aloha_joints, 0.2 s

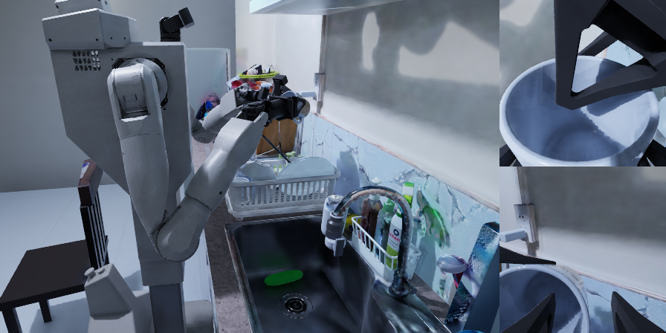R joints -8 -24 16 138 -35 -38 -6, 511 -63 638, 83 55 9, 56 -83 -1, 45. L joints 27 39 -35 -134 -22 31 30, 514 -13 616, 73 -68 -11, -36 -24 -90, 78. Camera 168 -1190 826, 14 93 -34, 99 -15 0
[0.470, 0.683, -0.616, -2.337, -0.380, 0.546, 0.517, 0.87, -0.138, -0.423, 0.281, 2.402, -0.615, -0.659, -0.096, 0.51]

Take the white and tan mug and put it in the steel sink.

[0.469, 0.683, -0.616, -2.337, -0.381, 0.545, 0.517, 0.42, -0.149, -0.447, 0.287, 2.402, -0.640, -0.654, -0.105, 0.00]
